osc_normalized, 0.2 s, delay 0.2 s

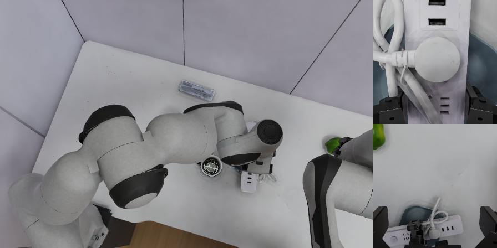R 333 -330 338, 0 1 -100, -100 2 0, 85. L 376 -143 48, 0 0 -100, -19 98 0, 46. Camera 70 -15 1388, 25 8 -96, 28 -96 -1

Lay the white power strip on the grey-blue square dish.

[0.000, 0.000, 0.000, 0.000, 0.000, 0.000, -1.00, 0.001, -0.005, -0.003, 0.000, 0.000, 0.000, 0.86]
